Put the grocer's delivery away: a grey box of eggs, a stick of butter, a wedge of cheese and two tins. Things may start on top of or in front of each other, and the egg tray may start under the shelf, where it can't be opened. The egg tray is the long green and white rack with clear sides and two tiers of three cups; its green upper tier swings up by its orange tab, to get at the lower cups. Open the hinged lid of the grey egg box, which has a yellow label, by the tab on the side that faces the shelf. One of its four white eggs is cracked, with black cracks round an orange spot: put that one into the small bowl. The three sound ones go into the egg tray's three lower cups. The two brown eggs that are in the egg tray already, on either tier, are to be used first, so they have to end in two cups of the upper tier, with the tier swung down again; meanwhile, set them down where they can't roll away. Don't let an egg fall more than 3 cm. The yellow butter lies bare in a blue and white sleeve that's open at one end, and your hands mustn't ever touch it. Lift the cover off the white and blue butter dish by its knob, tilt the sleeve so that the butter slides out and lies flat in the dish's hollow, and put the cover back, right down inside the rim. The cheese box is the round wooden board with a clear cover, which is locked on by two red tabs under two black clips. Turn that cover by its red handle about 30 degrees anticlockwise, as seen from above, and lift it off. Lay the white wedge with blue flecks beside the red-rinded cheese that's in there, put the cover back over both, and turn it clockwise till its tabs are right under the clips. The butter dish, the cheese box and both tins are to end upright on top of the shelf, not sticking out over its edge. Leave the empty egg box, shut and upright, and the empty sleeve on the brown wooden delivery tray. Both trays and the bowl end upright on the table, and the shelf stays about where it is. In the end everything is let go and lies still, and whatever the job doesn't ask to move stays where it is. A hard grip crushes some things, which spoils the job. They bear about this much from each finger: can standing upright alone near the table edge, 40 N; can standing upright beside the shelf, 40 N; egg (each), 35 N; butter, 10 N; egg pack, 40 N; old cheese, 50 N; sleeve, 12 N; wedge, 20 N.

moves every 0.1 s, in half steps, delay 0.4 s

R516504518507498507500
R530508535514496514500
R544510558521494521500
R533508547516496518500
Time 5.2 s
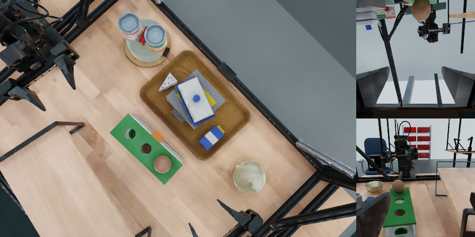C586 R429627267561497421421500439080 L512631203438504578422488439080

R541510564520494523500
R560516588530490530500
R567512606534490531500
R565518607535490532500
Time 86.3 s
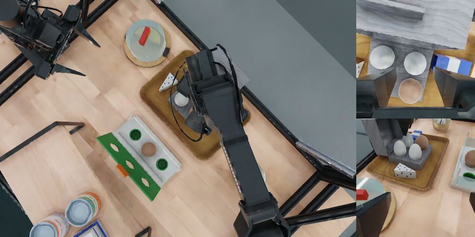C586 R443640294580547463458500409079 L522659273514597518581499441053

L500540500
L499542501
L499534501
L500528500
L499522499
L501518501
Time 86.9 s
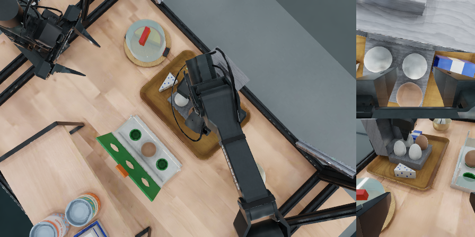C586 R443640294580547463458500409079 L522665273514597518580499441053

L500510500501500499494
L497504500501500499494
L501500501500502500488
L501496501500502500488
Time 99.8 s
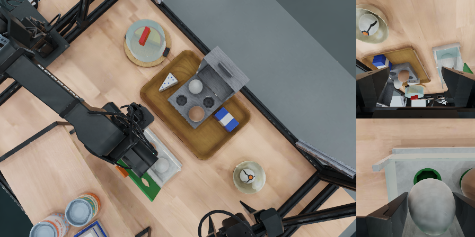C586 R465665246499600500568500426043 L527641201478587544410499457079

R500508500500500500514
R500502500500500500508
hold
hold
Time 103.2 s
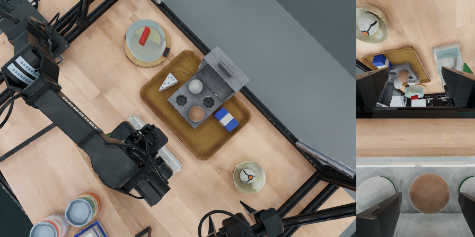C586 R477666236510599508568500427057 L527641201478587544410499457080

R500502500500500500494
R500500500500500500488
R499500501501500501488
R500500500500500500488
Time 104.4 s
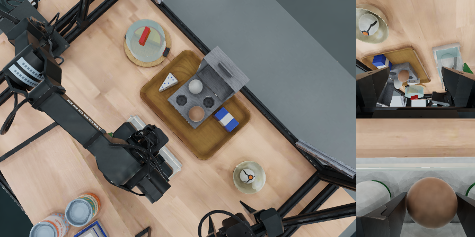C586 R477671235510599508568500427046 L527641201478587544410499457080

R511448517
R530468544
R544478566
R555494589
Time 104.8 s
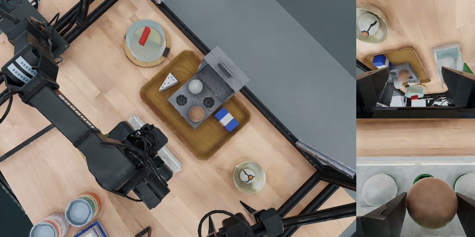C586 R477661235510599508568499427046 L527641201478587544410499457080

R562502596
R567510597
R565516596
R555524583
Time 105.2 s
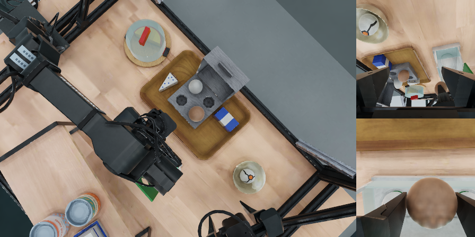C586 R483653246509599509568500427046 L527641201478587544410499457080

R545526568501500499500
R530528541
R517528523
R507518510
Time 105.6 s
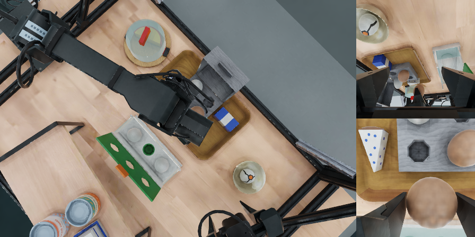C586 R496656266509599508568500427046 L527641201478587544410499457080

R503504503
hold
hold
hold
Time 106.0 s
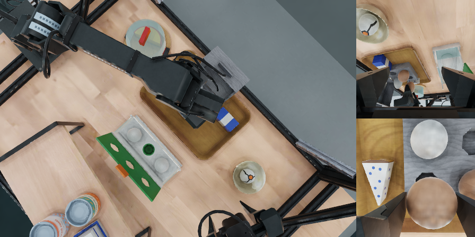C586 R501661274509599509568500427046 L527641201478587544410499457080

hold
R503514503
R506526503
R504532501
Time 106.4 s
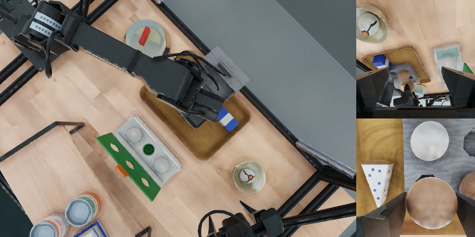C586 R501661274509599509568500427046 L527641201478587544410499457080

R500528500
R500522500
R499518499
R500510500501500499514
R500504500501500499511
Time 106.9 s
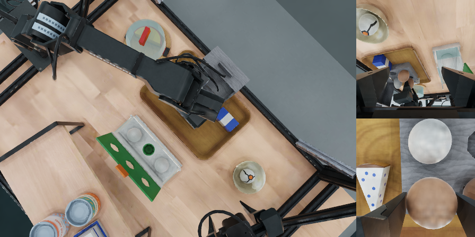C586 R502666274509599509568500427046 L527641201478587544410499457080

R500502500500500500507
hold
hold
hold
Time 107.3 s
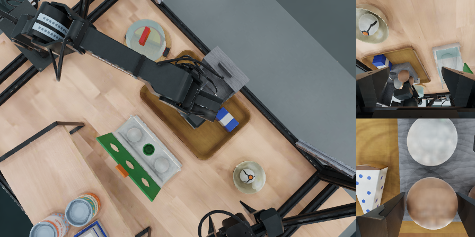C586 R502669274510599509568500427052 L527641201478587544410499457080

R500480500
R499460501
R499444501
R499440501
R511454511506500492500
R523470523511500486500
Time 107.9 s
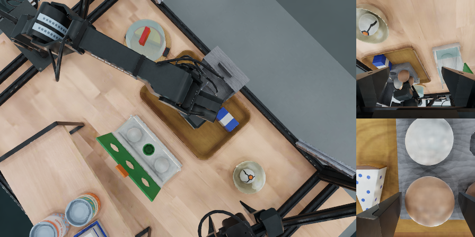C586 R502668274510599509568499427056 L527641201478587544410499457080

R540492537520500480500
R550502547525500474500
R541512538521500476500
R530516524514500483500
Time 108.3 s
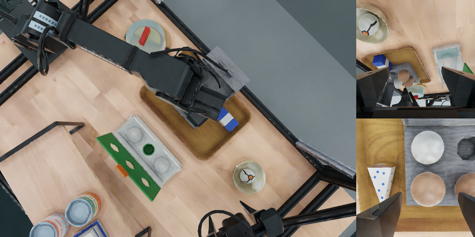C586 R503657275513599511568499427056 L527641201478587544410499457080

R514510511507500493500
R504504504
hold
hold
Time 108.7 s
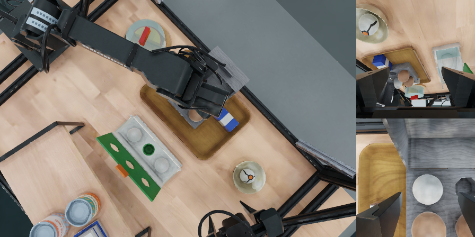C586 R511657283528593525568499427056 L527641201478587544410499457080

hold
hold
hold
R501516501
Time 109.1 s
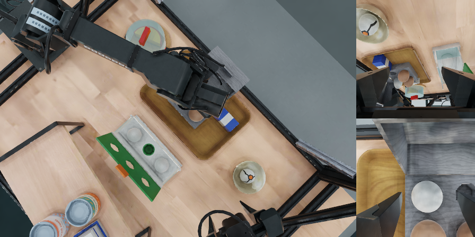C586 R512658284529592527568500427056 L527641201478587544410499457080

R500530503
R500542503
R499542499
R501538499
R500528500
R499520499
R500518500
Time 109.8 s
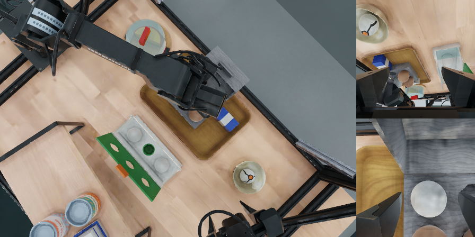C586 R512663284529592527568500427056 L527641201478587544410499457080

R501508499501500499494
R500504500501498499494
R500500500500498500488
R500502500500500500488
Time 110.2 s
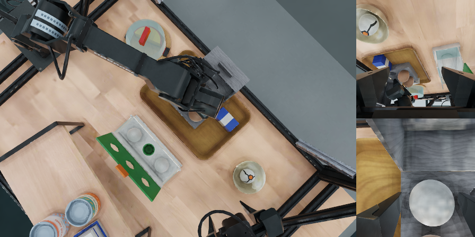C586 R512669284529592527568500427056 L527641201478587544410499457080

R500500500500500500488
R499500501500500500490
R501500501500500500494
R500500500500500500494
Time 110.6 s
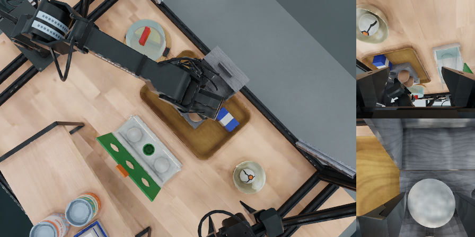C586 R512670284529592527568500427046 L527641201478587544410499457080

R499478499500500500494
R499456499500500500504
R500444500499510499500
R497448500500518500500
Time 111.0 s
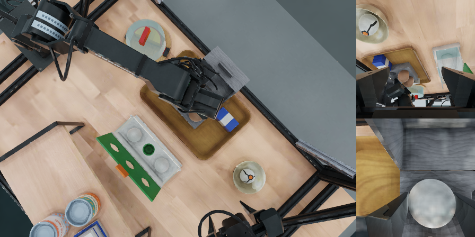C586 R512670284529592527568500427043 L527641201478587544410499457080

R491450486501542499500
R483456477501562499500
R476464465501576499500
R469472455501578499500
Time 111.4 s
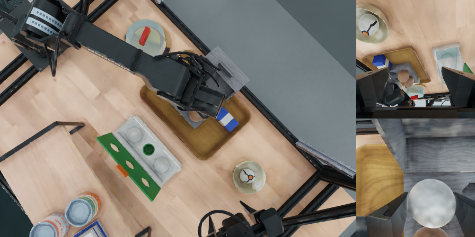C586 R512664284530592527567500426043 L527641201478587544410499457080

R466480452501578499500
R463486449501578499500
R463490449501578499500
R463492452501578499500
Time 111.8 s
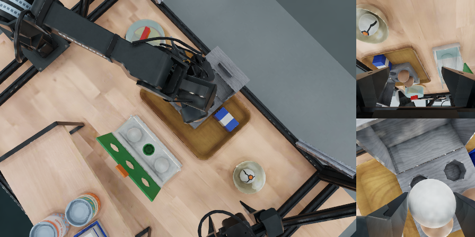C586 R509655280538592514535500406043 L527641201478587544410499457080

R462494451501578499500
R462496451501578499500
R462500448501578499500
R462502451501578499500
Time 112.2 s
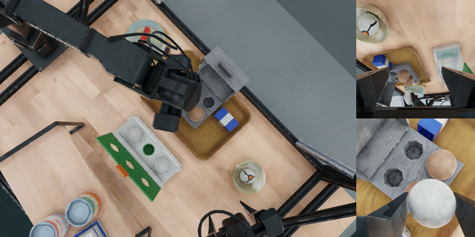C586 R501652269539591490475500403043 L527641201477587544410499457080

R462502451501578499500
R460502449500578500500
R462504451501578499500
R462506451501578499500
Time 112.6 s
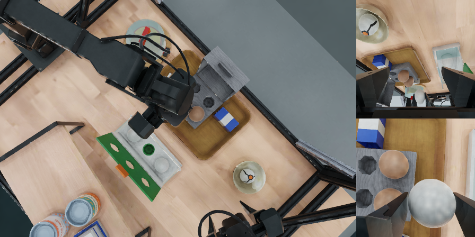C586 R493651259529591471428501430043 L527641201477587544410499457080

R463510452501578499500
R463512452500578500500
R463514452499578499500
R465516453500576497500
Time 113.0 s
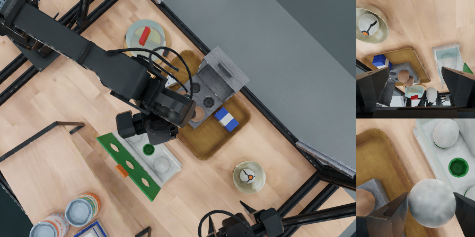C586 R485652250510592461402501478043 L527641201477587544410499457080

R472522463501568499500
R477526472500560500500
R486522483500544500500
R494520492500530500500
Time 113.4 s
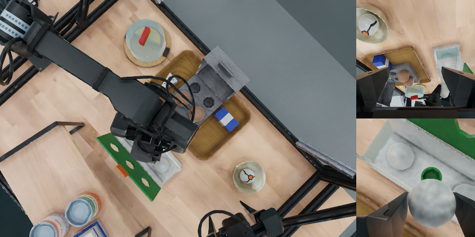C586 R478655241488592462405501532043 L527641201477587544410499457080

R497510494500514500500
hold
hold
hold
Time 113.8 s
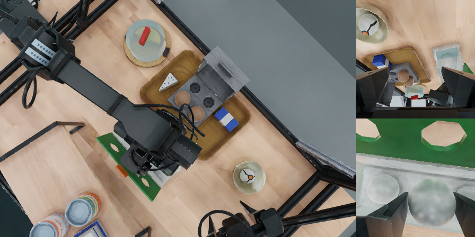C586 R474659236475592468422501563043 L527641201477587544410499457080

R501514501
R501528501
R503542500
R501546499
R501540499
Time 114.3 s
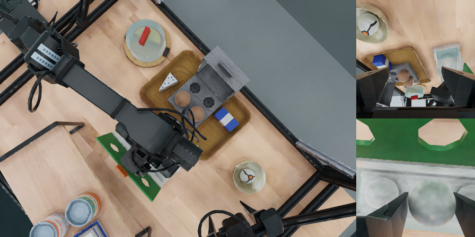C586 R474660235473592470426500567043 L527641201477587544410499457080

R500530500
R501520501
R501518501
R500512500500500500514
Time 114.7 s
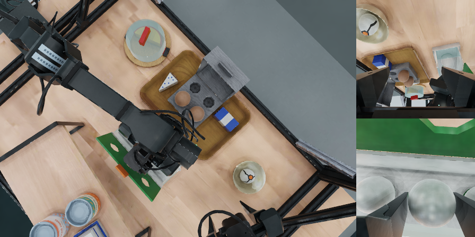C586 R474668235474592470426501567043 L527641201477587544410499457080

R500504500500500500508
hold
hold
hold
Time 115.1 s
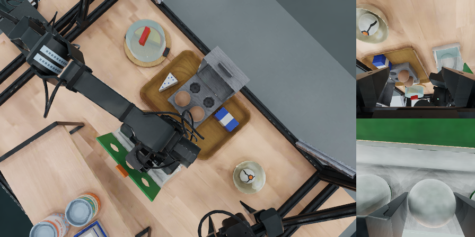C586 R474672235473592470426501567044 L527641201477587544410499457080

hold
R501484501
R500464500
R499436501
R497418500499500499500
R489402497489500500500
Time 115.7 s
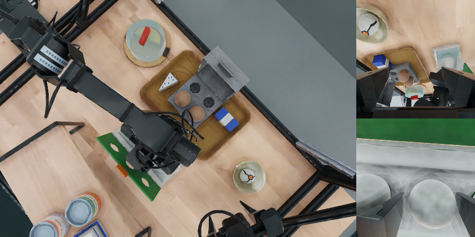C586 R474672235474592470426501567051 L527641201477587544410499457080

R482394493482500499500
R476394487477500497500
R467402485479500499500
R467422482482500501500
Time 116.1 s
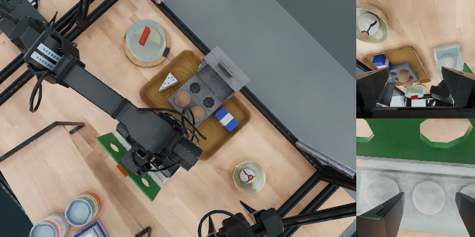C586 R474661235474592470426501567051 L527641201477587544410499457080

R470440482486500500500
R476464482489500500500
R480482480492500500500
R490496487
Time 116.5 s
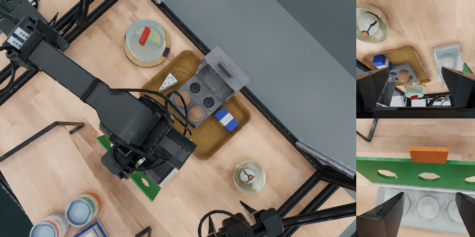C586 R470641233475587457426511567051 L527641201477587544410499457080

R496498496
hold
hold
hold
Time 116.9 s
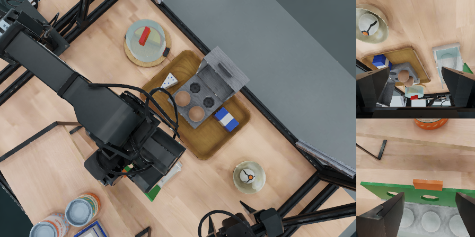C586 R465633229475583450426517565051 L527641201477587544410499457080

hold
R496512493
R491524486
R491528483
R491524483
R494518489
R494514489
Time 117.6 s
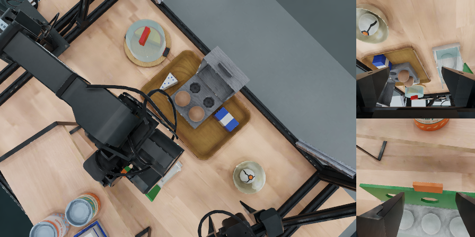C586 R464634228475583450426517565051 L527641201477587544410499457080

R497508494501500501495
R500502497500500500495
R500502500500500500495
R500502500500500500495
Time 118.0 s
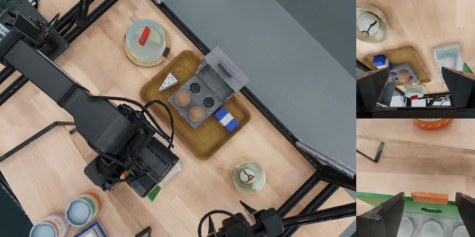C586 R463638225475583450426517565051 L527641201477587544410499457080

R499500499500500500495
R500500500500500500495
R499500499500500500495
R500500500500500500495
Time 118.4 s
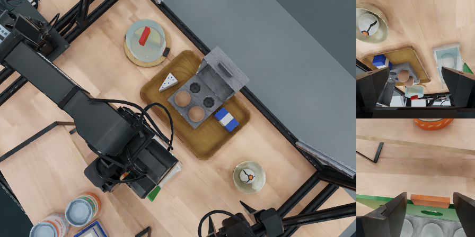C586 R462639225474583450426517565045 L527641201477587544410499457080

R499500499500500500495
R500500500500500500495
R500498500500500500495
R500498500500500500495
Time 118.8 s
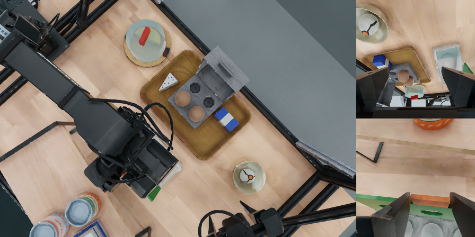C586 R462639225474583450426517565039 L527641201477587544410499457080

R514496511500500500508
R525492523
R538494535
R544500538
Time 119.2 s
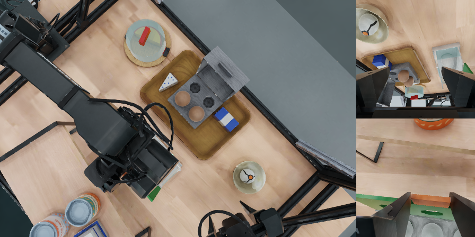C586 R462639225474583450426517565038 L527641201477587544410499457080

R545508540
R544518538
R542526537
R540532534
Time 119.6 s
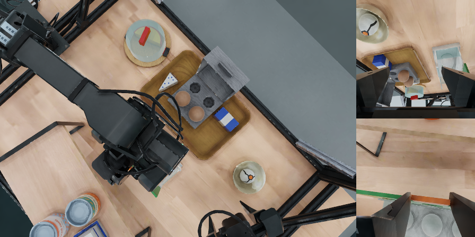C586 R467638229474582450426516565038 L527641201477587544410499457080

R535540530
R531546528
R527552524
R523556520
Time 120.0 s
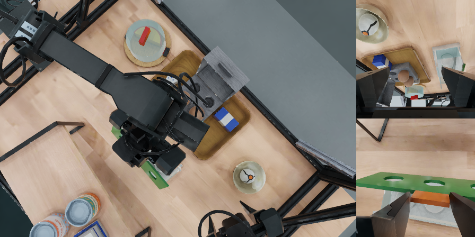C586 R476641237474582449426517565039 L527641201477587544410499457080

R514550514
R509548508
R504538504
R501530501
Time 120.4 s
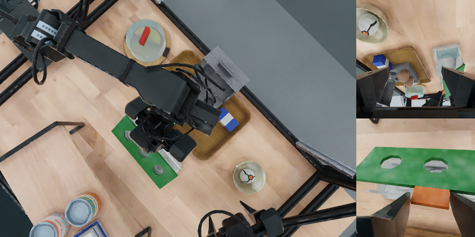C586 R482650243474582449425517564039 L527641201477587544410499457080

R500516500
R500506500
hold
hold
